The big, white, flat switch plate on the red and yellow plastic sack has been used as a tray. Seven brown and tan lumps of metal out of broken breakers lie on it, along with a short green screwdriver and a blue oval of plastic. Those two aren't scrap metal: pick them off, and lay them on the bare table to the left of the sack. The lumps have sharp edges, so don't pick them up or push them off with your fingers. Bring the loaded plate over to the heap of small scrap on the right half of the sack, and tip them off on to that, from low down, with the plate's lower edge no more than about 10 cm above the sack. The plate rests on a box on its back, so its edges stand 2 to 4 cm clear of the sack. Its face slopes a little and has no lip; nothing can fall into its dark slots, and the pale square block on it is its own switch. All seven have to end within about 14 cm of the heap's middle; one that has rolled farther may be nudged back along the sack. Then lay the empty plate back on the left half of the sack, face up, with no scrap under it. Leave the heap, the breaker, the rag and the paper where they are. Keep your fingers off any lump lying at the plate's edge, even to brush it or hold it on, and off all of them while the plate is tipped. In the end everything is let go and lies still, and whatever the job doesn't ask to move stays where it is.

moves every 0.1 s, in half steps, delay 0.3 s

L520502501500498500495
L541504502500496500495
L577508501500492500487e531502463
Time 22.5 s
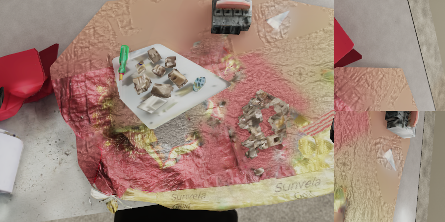C576 R595670292488559580599500515103e571659173 L402673313539561569588499452103e428664208

L599510502500490500489e537502452
L621514496498492500482
L625514498498490498486
L632510501499490496481e530496459
L629510499500490498486
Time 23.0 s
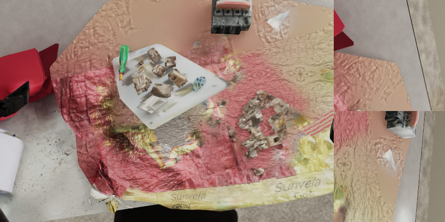C576 R595670292488559580599500515103e571659173 L419674314531562573592501460089e435665202

L631512497498492500481
L631512499498492500486
L625508500500492498482
L617506499500492498488
L585504498500496498489
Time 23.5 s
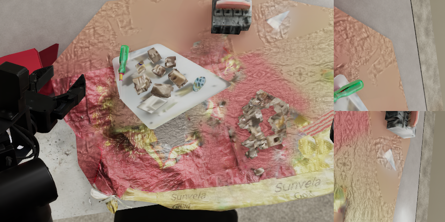C576 R595670292488559580599500515103e571659173 L449677315521562576596501472062e443664196

L561500501502498498494
L522500501
L508500501
hold
hold
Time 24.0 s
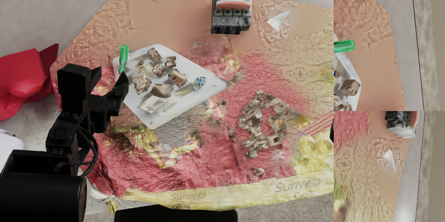C576 R595670292488559580599500515103e571659173 L468678315518561577597500477047e446665196

L501514518496498499500
L499530535491494495500
L495552563485486494500
L492570584481482493500
L489568591482482490495
L490562582485484492495
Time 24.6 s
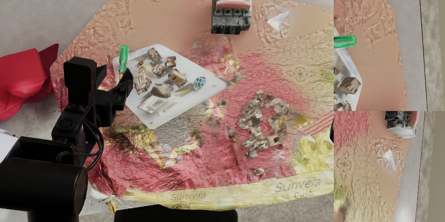C576 R595670292488559580599500515103e571659173 L469685320517566573598495481047e446665204

L494548555491490495500
L499536535495496497500
L501534518e474498514
L500532514e465498509
L493522507
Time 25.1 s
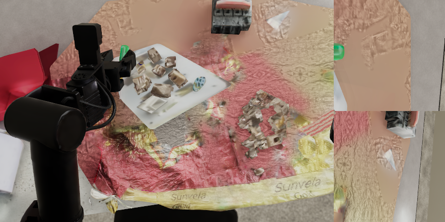C576 R595670292488559580599500515103e571659173 L468700336514573567599488493043e446666220

L498510500
hold
hold
hold
L498500500500500500467
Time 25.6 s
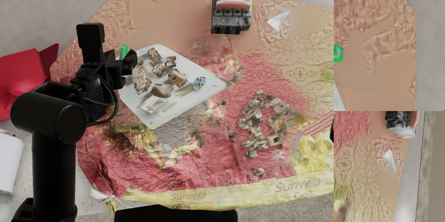C576 R595670292488559580599500515103e571659173 L469704338514574566599488493043e442666221

L498500500500500500467
L500500500500500500476
L500498500500500500490e475498506
L500474500500500500490e478498513
L492454501500500502490
L501438506
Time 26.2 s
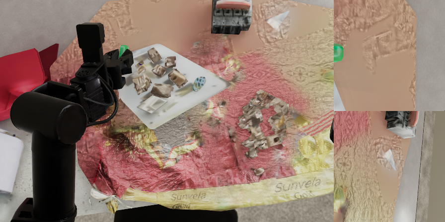C576 R595670292488559580599500515103e571659173 L469704338514574566599487493021e442666222

L503440506
L505460505e501496520
L505480505e489498510
hold
hold
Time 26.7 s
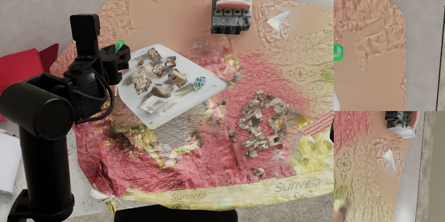C576 R595670292488559580599500515103e571659173 L469693338514574566599487493021e442665225

hold
hold
hold
hold
hold
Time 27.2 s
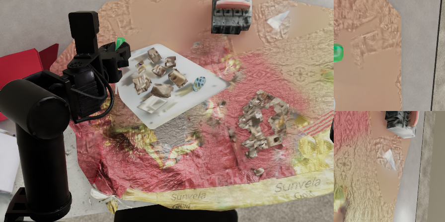C576 R595670292488559580599500515103e571659173 L468693338514574566599488493021e441665226

L483494511
L464488519500498502490
L429478539501496504490
L412474549503496504490e436482544
L390476561505494505490e413474541
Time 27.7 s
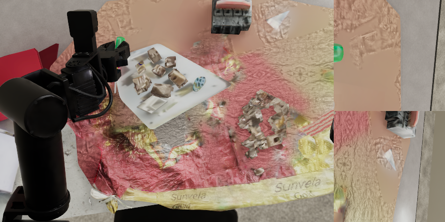C576 R595670292488559580599500515103e571659173 L467693339514574566599488493021e439665228

L379488560503492508490
L381496560503492508490
L383502560503494508490e417462524
L383506558503494508490e419458524
L381508558503494508490
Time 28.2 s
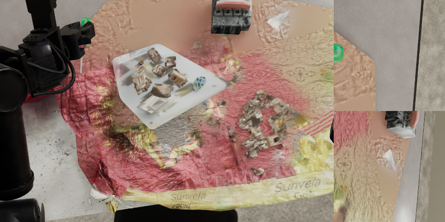C576 R595670292488559580599500515103e571659173 L441689353508573568600491498021e423658237

L385510557503494508490
L387510557501494508490
L395520554501494506490
L399528553503494506490
L413554541501496506490
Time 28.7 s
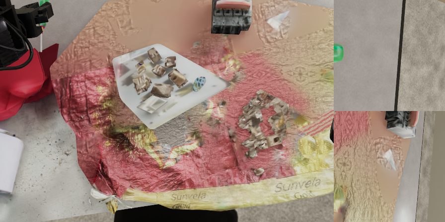C576 R595670292488559580599500515103e571659173 L413692368501571570600496502021e408649244

L426572535501496504490
L455568521e520496527
L473556512
L497542508
L498538502
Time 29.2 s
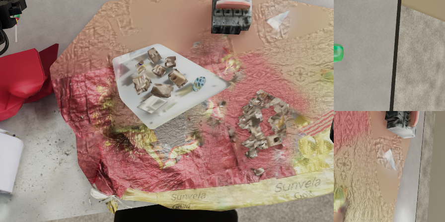C576 R595670292488559580599500515103e571659173 L392705378495570572600501506021e405643251

L504520501
L504508499
L504502499500500500522
L504502499500500500522
L504502499500500500518
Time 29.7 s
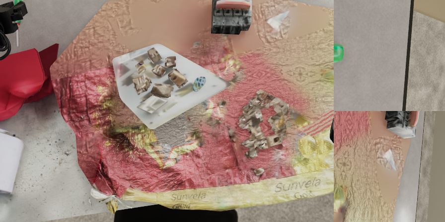C576 R595670292488559580599500515103e571659173 L391711380496569572600500506021e408643253

L504502499500500500507
hold
hold
hold
hold
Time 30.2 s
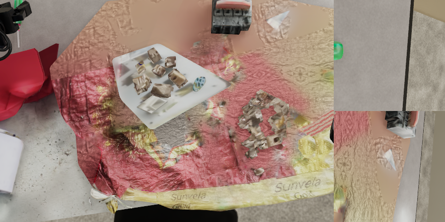C576 R595670292488559580599500515103e571659173 L392711380496569572600500506042e407643253

L506478497
L511454492
L520420487
L529400478
L548406469502506500500
L561422461500510500500
L579454446500514498500
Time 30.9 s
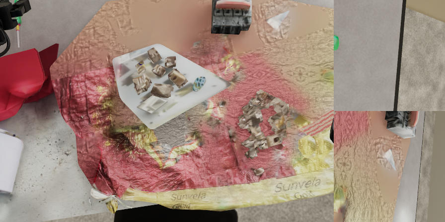C576 R595670292488559580599500515103e571659173 L396698376496570571600500506042e406645249

L594468440500516498500e521536463
L605494428498518498500e530542457
L615496429499518496500
L614504425497518496500
L614502425497520496500
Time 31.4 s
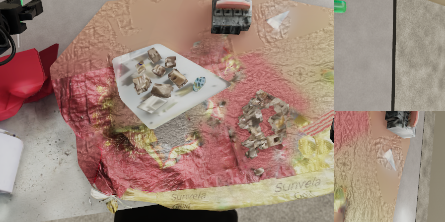C576 R595670292488559580599500515103e571659173 L417685363505570571600499494042e407650241

L614502425497520496500
L614500425497520496500
L616500424497520496500e521518467
L616500424497520496500e520516469
L612502423498520498500
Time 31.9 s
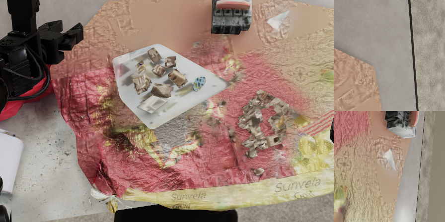C576 R595670292488559580599500515103e571659173 L445685344518571568597497478042e415658232

L616500424497520496500
L618500424497520494500
L618498424497520496500e531512477
L618498422497520496500e528510482
L614500425497520496500
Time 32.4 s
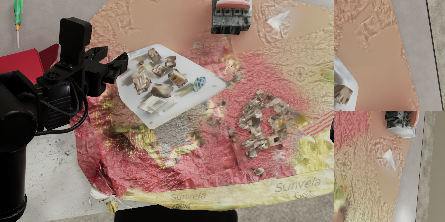C576 R595670292488559580599500515103e571659173 L473684326530572563592494462042e423662225

L612498425497520496500
L611498427497520496500
L583498445499516496500
L559498461499510496500
L526500482
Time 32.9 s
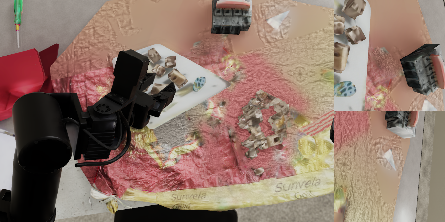C576 R595670292488559580599500515103e571659173 L501684308541572556585492448042e431665221

L511500492e495498507
Le489498510
hold
hold
hold
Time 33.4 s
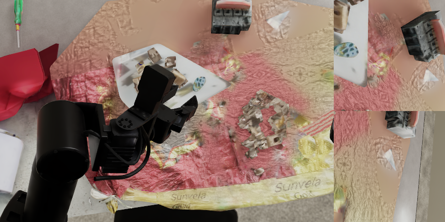C576 R595670292488559580599500515103e571659173 L508684303545571554583490444042e434665221

hold
L510510513495502505500
L520518525491504505500
L540526553489506508500
L548540568484506513500
L548536566485506510500
L541530557489504508500
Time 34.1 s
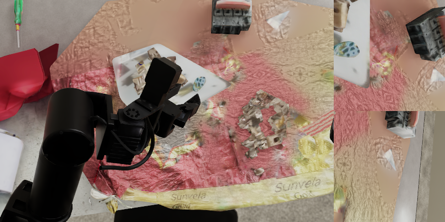C576 R595670292488559580599500515103e571659173 L511689307543577548582490443042e437664229

L526528537495504505500e489474560
L519524521e470478543
L498530514501500506500
L499530510
L505516503e482490515
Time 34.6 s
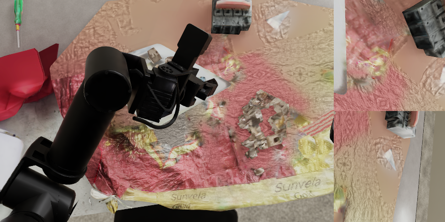C576 R595670292488559580599500515103e571659173 L521697318541583539580488441042e441659246

L498506500e482490513
L494502503
hold
hold
hold
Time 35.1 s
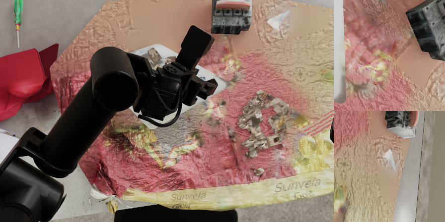C576 R595670292488559580599500515103e571659173 L521701319539583539580490441042e436657250

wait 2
L500500500498500500468
L500500500498500500468
L500498500500502500476e478488517
L502500498500502500488e471484520
L491478505500500502488
L496452503500500500488
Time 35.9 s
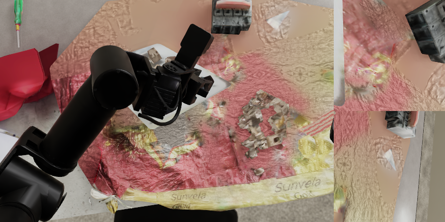C576 R595670292488559580599500515103e571659173 L522701319540583538580489441023e436656251

L507440503
L506442501e485474535
L506464501e478476529
L495488507
hold
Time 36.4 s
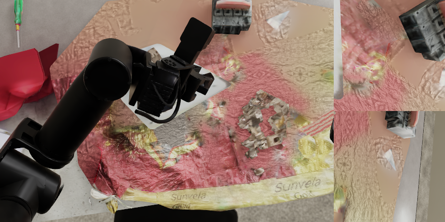C576 R595670292488559580599500515103e571659173 L521691319540583538580489441023e435654254

hold
hold
L479498509
L456494519500496500490
L419490538502494502490
L397488545502496502490e411460511
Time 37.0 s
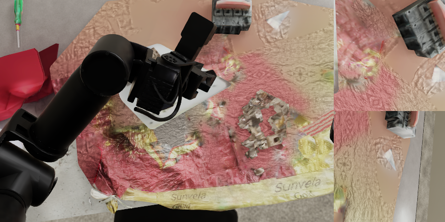C576 R595670292488559580599500515103e571659173 L520690320539583539580490440023e432651257

L379494556505494503490e398452507
L370496562507492505490
L371502557505492503490
L373504557502492502490
L373506555502492502490
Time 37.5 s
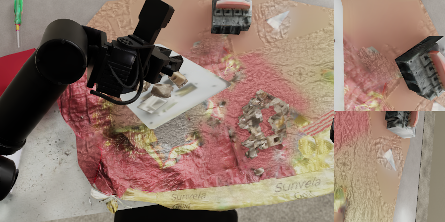C576 R595670292488559580599500515103e571659173 L496688331537583542582492443023e414643257

L373506557505492503490
L373506555505494503490
L375506555503494504490
L373504555503492504490
L375502555504492501490
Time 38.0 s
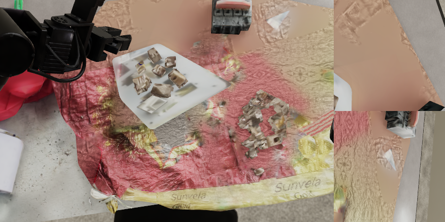C576 R595670292488559580599500515103e571659173 L465690345534582547585495447023e398634254

L375506555504494501490
L375510555503494504490
L382518552503492504490e497490505
L390524550504492501490e505500507
L411552541502494498490
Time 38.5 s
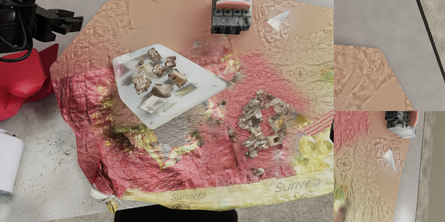C576 R595670292488559580599500515103e571659173 L437692358531581550587497450023e390626252

L422576536502496500490
L451574523
L473564512
L491548507
L499538504
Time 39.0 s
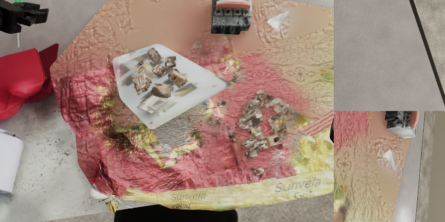C576 R595670292488559580599500515103e571659173 L411705369527580554589500455023e393626255

L503518504
L504504501
L502498502500500500520
L502498502500500500520
L502498502502500500516
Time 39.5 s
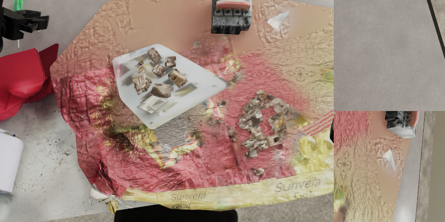C576 R595670292488559580599500515103e571659173 L410713370527580553589500455023e397629257

L502498502502500500506
hold
hold
hold
hold
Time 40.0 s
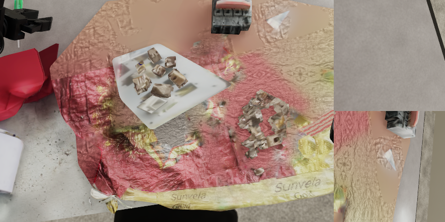C576 R595670292488559580599500515103e571659173 L410713370527580554589500455041e396629256

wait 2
L505476495502504502500
L509454491507506503500
L511420480513512506500
L517404467518518510500
L525408450524526515500
L535426436529532518500
L550460412531536522500e441444414
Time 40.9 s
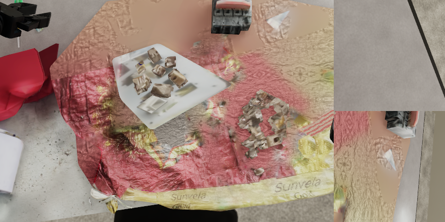C576 R595670292488559580599500515103e571659173 L414698367529576559585508448041e388624249

L558482399534540523500e450432422
L569508381536546525500
L571518374536548527500
L574524368536548527500
L574520374538546525500
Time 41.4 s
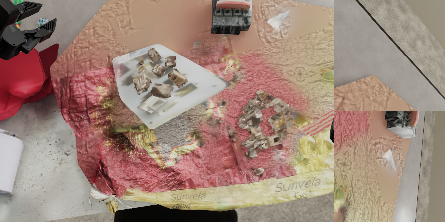C576 R595670292488559580599500515103e571659173 L429681350538557572560544433041e374609233

L575520378536546525500
L576516384538546523500
L573526390535542521500
L569540395533538519500
L569552403529534516489
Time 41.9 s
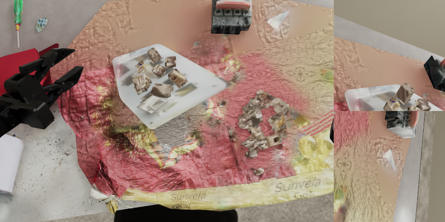C576 R595670292488559580599500515103e571659173 L448683321558540571517579441041e371600228

L564562410526530512489
L545552437518520510488
L530540457511510506493
L515518482507504503500
L505508491
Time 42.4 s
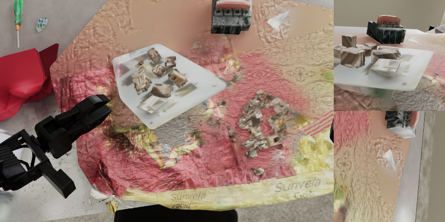C576 R595670292488559580599500515103e571659173 L464694298572532561490593464031e372608224

hold
hold
L514516510
L528530522
L537526529
L535522531
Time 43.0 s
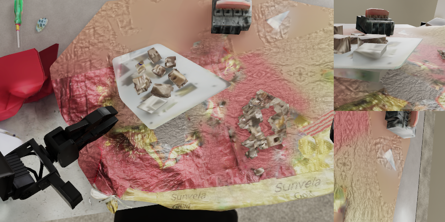C576 R595670292488559580599500515103e571659173 L466698296573532560487593466027e374614223

L532518528
L530512526
L528508522
L525508521
L516506512
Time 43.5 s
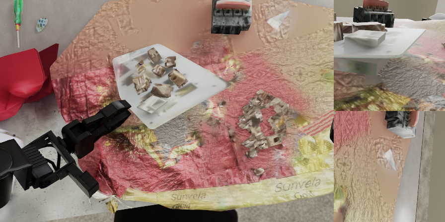C576 R595670292488559580599500515103e571659173 L474704303573532561487593466027e378626222

L507502505
hold
hold
hold
L502500500500500500486
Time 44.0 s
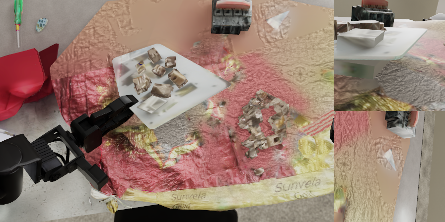C576 R595670292488559580599500515103e571659173 L477705305573531561488593466027e381630222

L502500500500500500486
L502498500500500500484
L500498500500500500491
L500500500500500500486
L500500500500500500486
L500492500505498495486
